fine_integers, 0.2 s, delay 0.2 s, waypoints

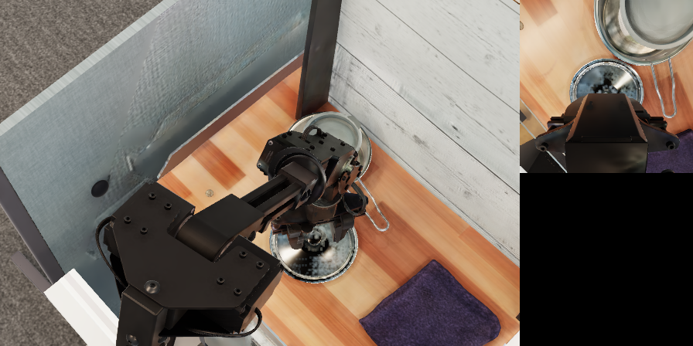R 289 84 36, -1 0 -100, 89 -46 -1, 33. Camera 17 -147 852, 30 35 -89, 76 -65 0
28863,8365,3556,-26760,-16362,192,3296

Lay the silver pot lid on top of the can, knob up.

28785,8391,3507,-26666,-16405,105,3424
